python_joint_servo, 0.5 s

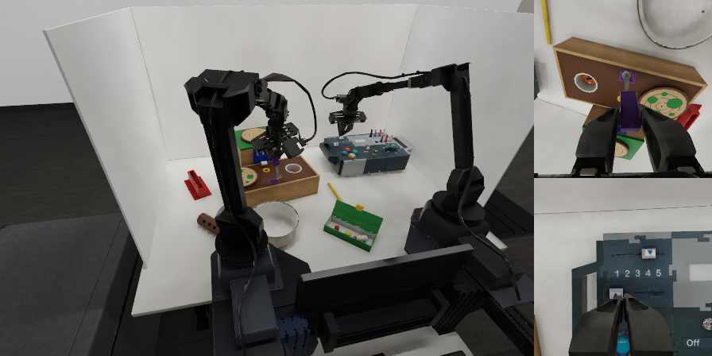R joints 10 28 -6 -6 48 17, 539 -214 146, 33 0 -94, -6 -100 -2, 0. L joints -30 -9 33 6 50 127, 310 144 219, 29 -7 -96, -30 94 -16, 23. Camera -402 323 664, 79 -17 -59, -21 -98 0
right.servo_j([0.166, 0.496, -0.110, -0.098, 0.846, 0.292])
right.gripper.move(0.000)
left.servo_j([-0.527, -0.164, 0.577, 0.104, 0.869, 2.224])
left.gripper.move(0.023)

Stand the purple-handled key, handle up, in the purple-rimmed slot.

right.servo_j([0.133, 0.488, -0.115, -0.108, 0.850, 0.286])
left.servo_j([-0.592, -0.083, 0.554, 0.283, 0.838, 2.190])
left.gripper.move(0.000)
